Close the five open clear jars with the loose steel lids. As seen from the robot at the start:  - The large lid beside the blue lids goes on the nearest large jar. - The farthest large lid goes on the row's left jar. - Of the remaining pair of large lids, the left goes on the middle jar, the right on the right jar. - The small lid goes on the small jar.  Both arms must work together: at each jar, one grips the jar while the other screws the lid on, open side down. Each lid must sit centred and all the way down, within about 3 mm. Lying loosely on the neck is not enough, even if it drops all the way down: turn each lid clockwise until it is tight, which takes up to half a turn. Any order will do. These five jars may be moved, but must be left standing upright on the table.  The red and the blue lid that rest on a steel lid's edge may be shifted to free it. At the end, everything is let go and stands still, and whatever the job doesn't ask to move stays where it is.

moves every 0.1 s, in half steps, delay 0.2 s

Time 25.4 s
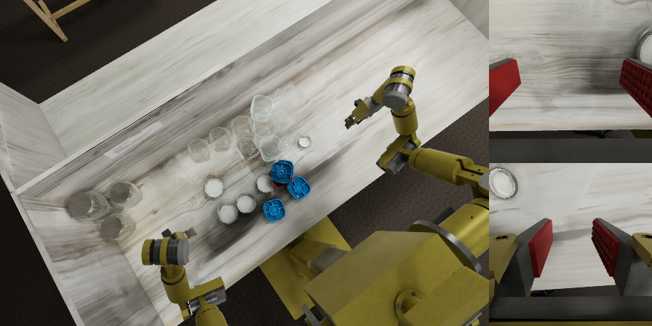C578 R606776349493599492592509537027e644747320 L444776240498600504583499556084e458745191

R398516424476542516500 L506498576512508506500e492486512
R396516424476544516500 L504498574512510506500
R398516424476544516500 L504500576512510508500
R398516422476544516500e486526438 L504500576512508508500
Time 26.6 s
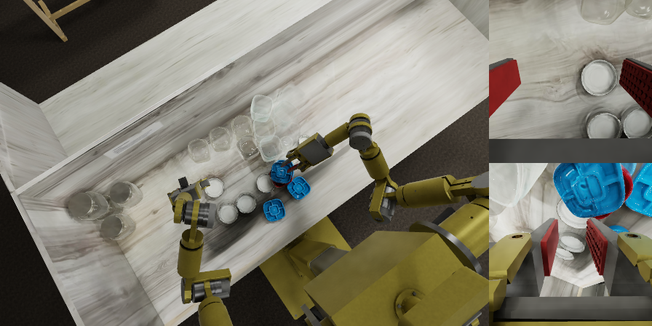C578 R541787308442578475569531435027e631760282 L451774291489594533593497537084e462739202

R378518485476544514500e518512490 L504500576512508508500
R380520485478544514500 L504500576512508506500
R380518485478542514500 L500504564510506506500
R378516483476542514500e496498508 L496508550506504506500
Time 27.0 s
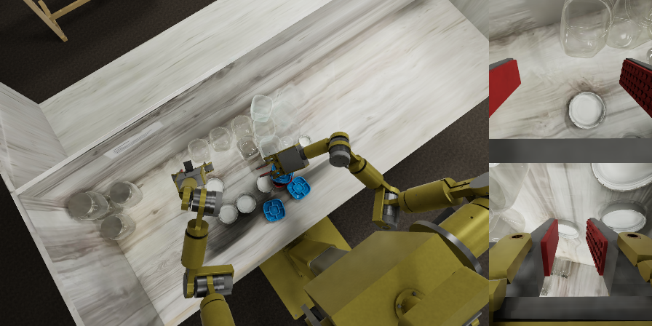C578 R515791305427567484539522411027e633763277 L453774308488589543595498530084e464737207

R378516485478542514500e490494522 L490514538
R380518485480542514500 L486520530
R408522488486532512500 L486518518
R434524490492520508500e476482532 L488514510
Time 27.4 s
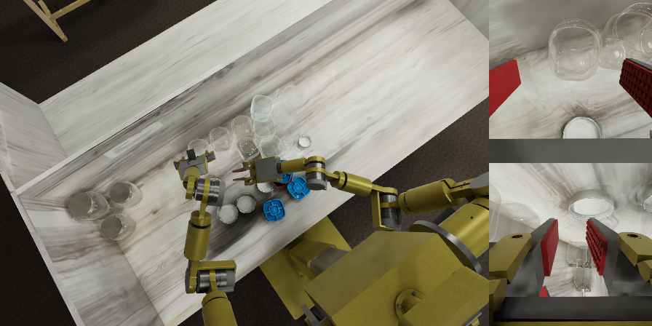C578 R486797302417556502500503400027e631762278 L454776320487587548596499527084e465734210

R468524496496510504500e488488534 L490508502e486496494
R490520502 L492504496e484498490
R498510504 L490502496
R498498504e500498512 L492504496
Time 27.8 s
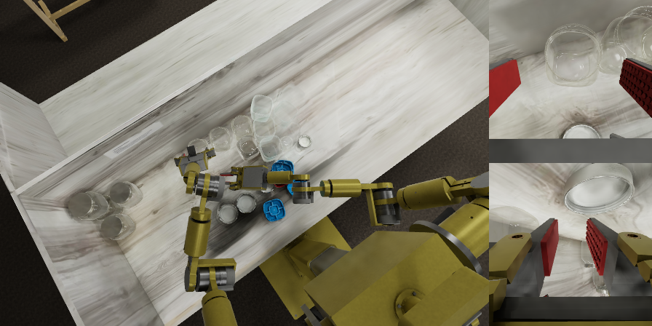C578 R478802299416553507491498400027e627759282 L453778322487587547596499527084e465732212

R496492502 L490504496
R496492502 L490502494
R496492502 L494502496
R498492502
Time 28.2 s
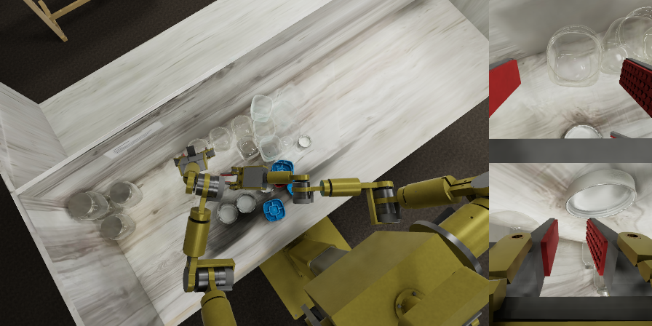C578 R478803300416554507491498400027e628759283 L453778322487587547596500527084e464732211

R498496502
hold
hold
hold
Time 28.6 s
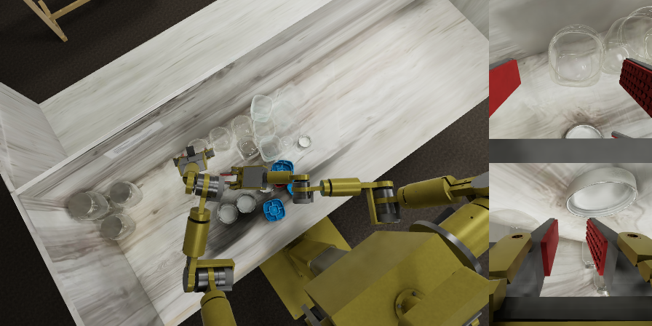C578 R478803300416553507491499400027e627759283 L452778322487587547596500527084e464732211

hold
R492504502 L492504506502500500460
R484506504 L484508512502500500460
R468514506e470474526 L468518520500500500460
R454520510e458460540 L454526528500500500471
R464526510 L464528522500498500491
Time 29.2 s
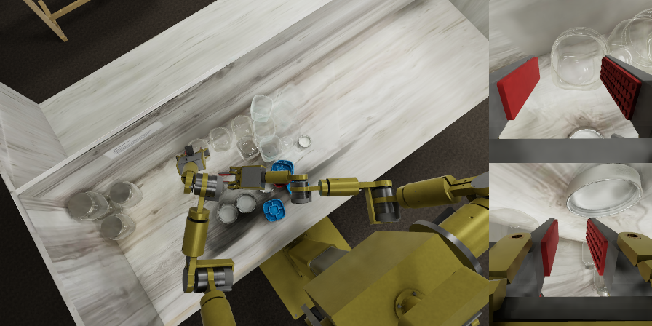C578 R474804301415553507490498400027e624756285 L449780325486587548596500527037e464731211

R476528508 L480530512
R488530502 L492532506
R496526502 L498530502
R500522500 L500522500e492504492
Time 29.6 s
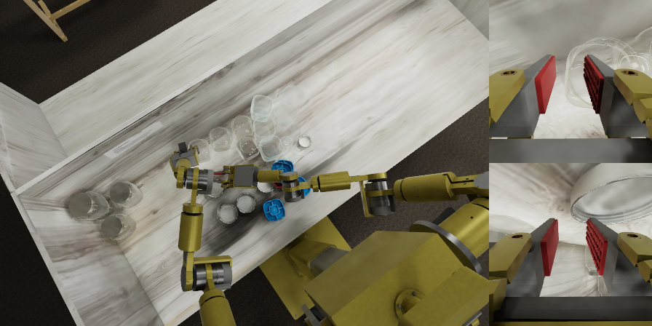C578 R468809302415553507490498400027e619751290 L443785328486587548596500528027e463729213

R500514502 L500516498e490502492
R500506500502498500473 L498508498500500500474
R500502500502498500473 L500502500500500500474
R500500500500500500483 L500500500500500500484
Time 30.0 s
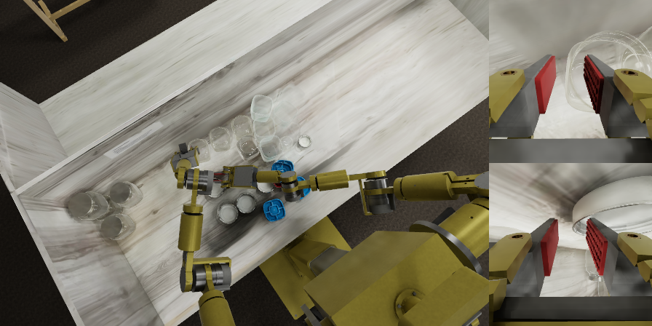C578 R468813302415553507491499400018e617749292 L443788328486586549596500528017e463729212

hold
hold
hold
hold
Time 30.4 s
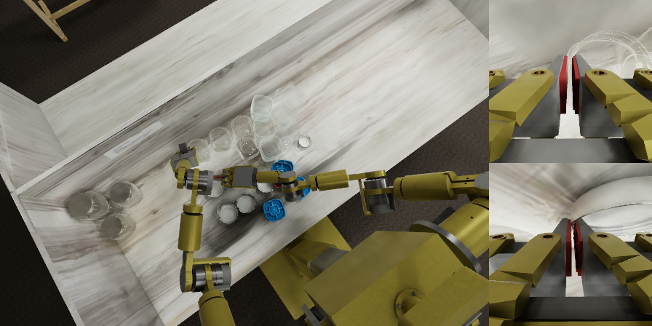C578 R468813302415553507491499400003e617749292 L443789329486586549596500528004e463729212

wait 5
R500486500
R500472502
R510452500494502502498
R518432498486504506499
R550428492462510516499e580552510 L500488500
R580432490440516526499e616576488 L502476500
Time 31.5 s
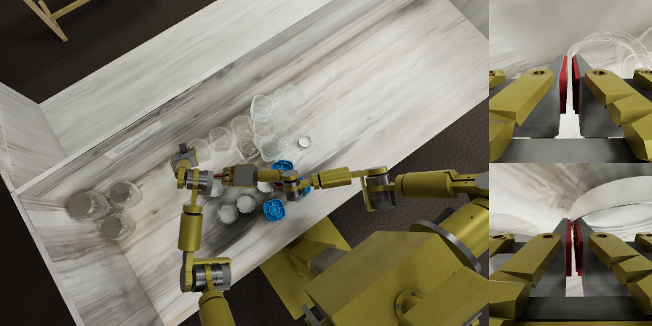C578 R470804302415552506489494401003e624752295 L443789329486586549596500528004e462729212

R590444502432520528499 L514464486500502500497
R584442510434518526499 L528456474500504500497
R576442526434518526499 L552474444502508500497
R570442540432518528499e586528486 L574496420502512500497
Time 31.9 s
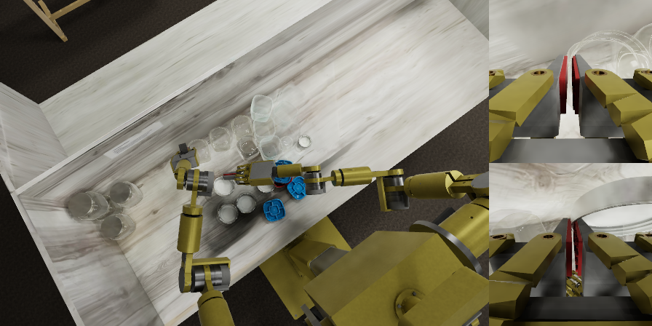C578 R484790301407537497484453413002e642762295 L445783326487587548596500527004e462730210

R566440548432520528499e578520484 L580508408498514500497
R564440552432520526499 L580504410500514500497
R564442552434518526499 L580502410500514500497
R562440552434518528499 L582504408500514500497
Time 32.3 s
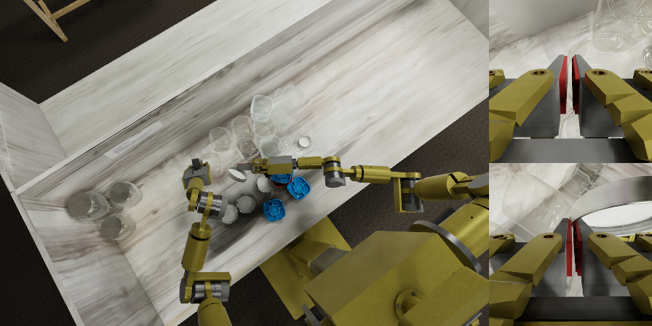C578 R499775310401512499490410457002e661768293 L462781308491586550598500518004e461742199

R560444548438518526499 L562516432500510500497
R558446546440518524499e536514444 L544532452500506498497
R542460534456512518499 L522534476
R528474522472508512499 L506534492
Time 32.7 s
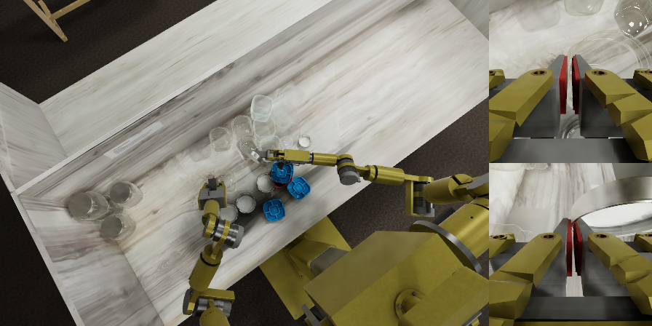C578 R512762321401494511506400503002e671770288 L475784293495586550599500511004e463750189

R514490510486504506499e502504476 L500522498
L500510500
L500504500500500502525
L500502500500500502525
